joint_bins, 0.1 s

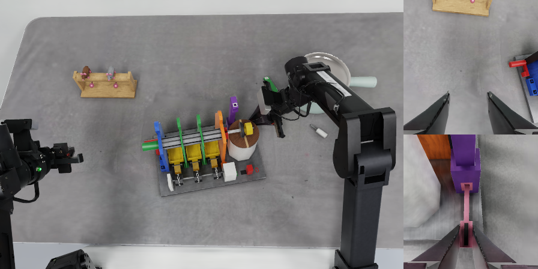R joints 9 131 101 -57 -45 -88, 419 -113 32, -12 65 -75, 99 15 -3, 11. L joints 19 54 58 -57 19 10, 251 332 214, 59 -9 -80, 2 -99 12, 33. Camera -1 2 866, 41 4 -91, 2 -100 -3

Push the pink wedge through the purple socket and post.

128 128 128 127 125 126 0 128 128 128 128 128 128 98
